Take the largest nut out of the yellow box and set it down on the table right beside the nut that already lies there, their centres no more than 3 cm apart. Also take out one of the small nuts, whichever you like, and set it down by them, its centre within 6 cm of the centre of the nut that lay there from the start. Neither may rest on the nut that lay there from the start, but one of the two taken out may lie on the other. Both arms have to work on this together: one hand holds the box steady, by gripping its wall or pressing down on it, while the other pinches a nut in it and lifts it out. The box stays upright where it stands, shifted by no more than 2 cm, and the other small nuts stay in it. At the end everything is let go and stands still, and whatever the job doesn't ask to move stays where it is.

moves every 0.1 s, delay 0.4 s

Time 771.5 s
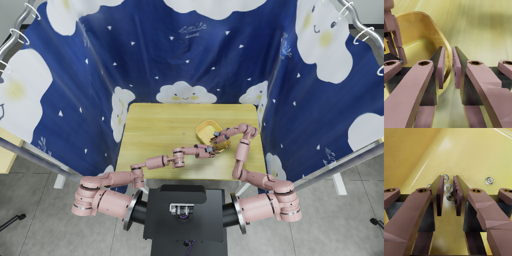C561 R531821400455587517537500593012e563775327 L543811375576561523518514403009e419775334

hold
R493496504e497496503
R475484515499503501490e489483511
R456470525499505502490e480467518
R444460527500505501490e476457520
R441455522501504500490e476453518
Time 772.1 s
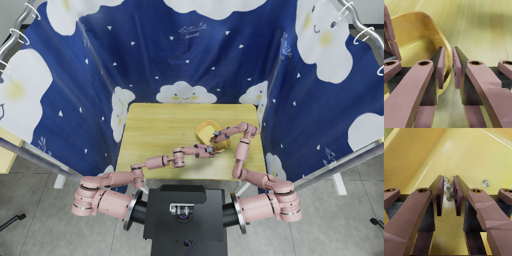C561 R530818401455587518537501593012e561771330 L543811375576561523518514403009e419775334

R451459514501503499490e480457512
R470473507e487472506
R488489503e495489502
R497498500
hold
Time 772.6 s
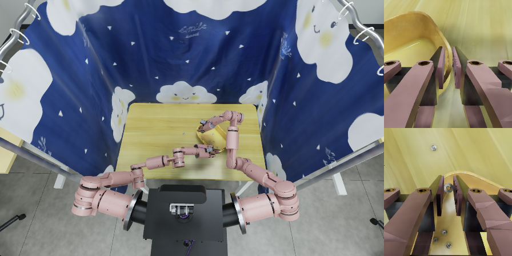C561 R504800414456587521547502588012e553755337 L543811375576561523518514403009e419775334

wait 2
R495506501501501499490e499502498
R482522502e499505496
R469540499500503499490e500507495
R465549494499504499490e500509493
R470547490499503500490e500508494
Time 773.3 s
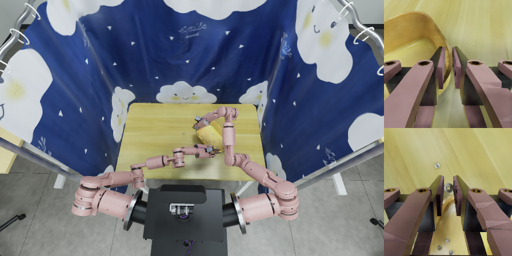C561 R500797415457587523547500588012e550750338 L543811375576561523518514403009e419775334

R481532491e500507495
R493512495e500502498
R499502498
hold
hold
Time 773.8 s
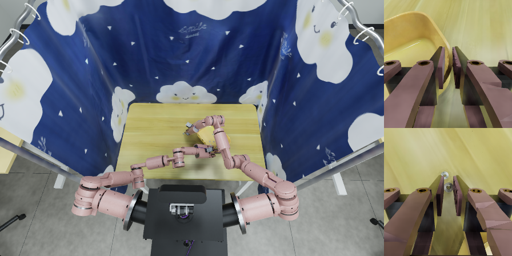C561 R486819413459588525552500585012e550753336 L543811375576561523518514403009e419775334

hold
R498503501
R497505501
R498503500
R500503500
R500504500
R500503500
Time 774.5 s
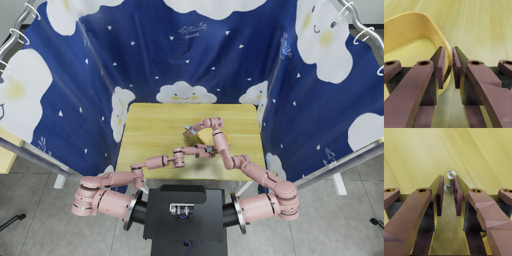C561 R484820413459588525552500586012e550753335 L543811375576561523518514403009e419775334

R500503500
R500503500
R500502500
R501502500e505502503
R500501500500501500514e505502503
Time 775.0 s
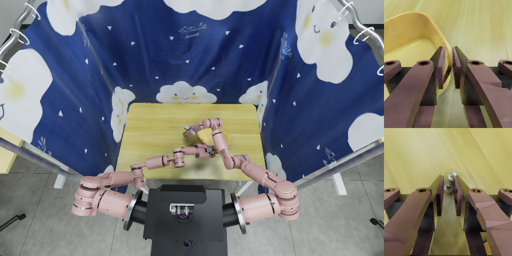C561 R484821413459588525552500585012e550753336 L543811375576561523518514403009e419775334

R501501501500500499510
R501500500500500500507
hold
hold
hold
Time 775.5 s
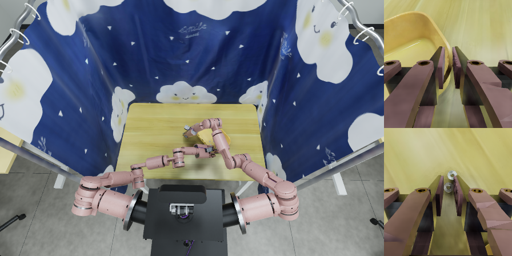C561 R484823413459588524552501585021e551754336 L543811375576561523518514403009e419775334

R500498500
R500495500
R500491500
R500489500
R500494500
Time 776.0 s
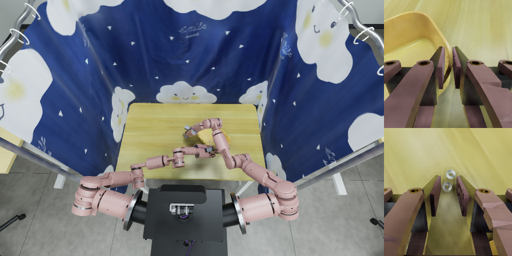C561 R484822413459588525553500585021e551754336 L543811375576561523518514403009e419775334

hold
hold
hold
hold
R502494501500499500500e500499501
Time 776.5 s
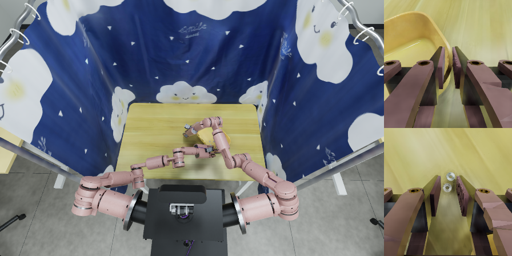C561 R484819413459588525553500585021e551753336 L543811375576561523518514403009e419775334

R511480503501496501500e500500501
R523466504501493503500e501502500
R533460503501492504500e502502501
R538461500502492504500e502503501
R536468498502494504500e502504500
R523482498502497503500e501503500
R509494499e500502499
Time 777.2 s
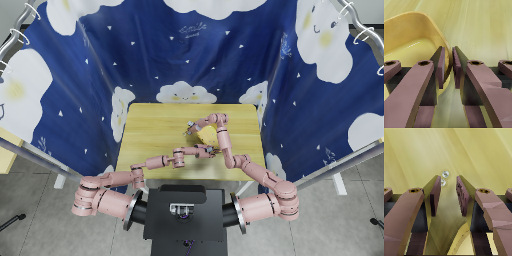C561 R493806413453586522543501590021e551754337 L543811375576561523518514403009e419775334

R502499500
hold
hold
hold
R509507499e502504499
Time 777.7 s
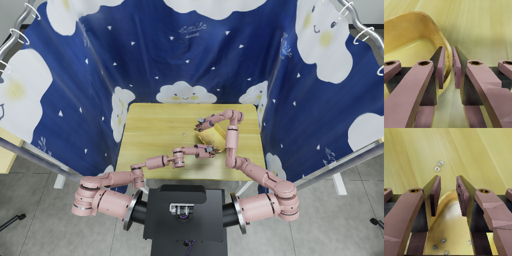C561 R504797413449583521538500592021e552755337 L543811375576561523518514403009e419775334

R530523492499499500500e508518494
R553539483498498499500e515532488
R565547476498498498500e518537483
R562543474499498497500e517534481
R542528479e511523485
R517512491e504510493
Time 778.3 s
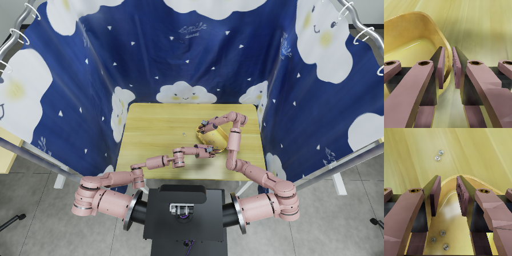C561 R516806408449584519535500594021e554761334 L543811375576561523518514403009e419775334

R503503499
hold
hold
hold
R500502500
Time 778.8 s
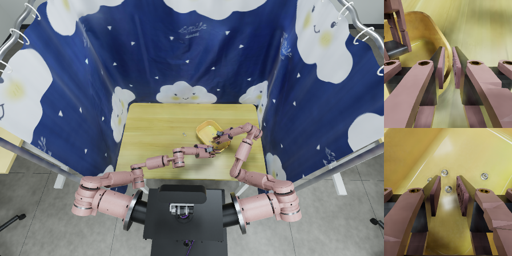C561 R534819399451585517534501594021e560772328 L543811375576561523518514403009e419775334

R500505500
R500506499
R500505499
R500503500
R500503500
R500503500
R500503500
